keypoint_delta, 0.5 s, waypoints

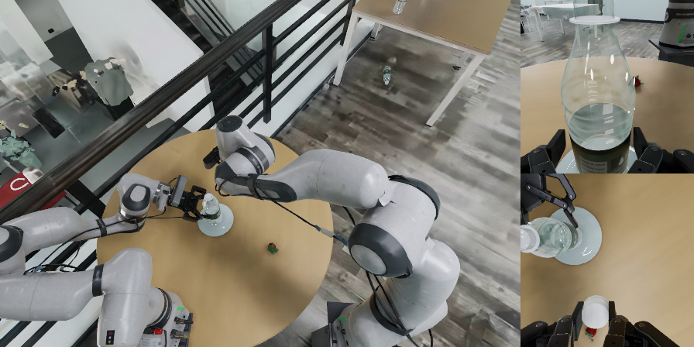R -83 941 518, 0 100 -1, 61 1 79, 31. L -203 1084 502, 90 41 -13, -14 0 -99, 76. Camera 1194, 0 85 53, 100 1 0

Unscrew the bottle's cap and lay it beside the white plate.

R529568501514500530485499472 L469486506498501485503501511
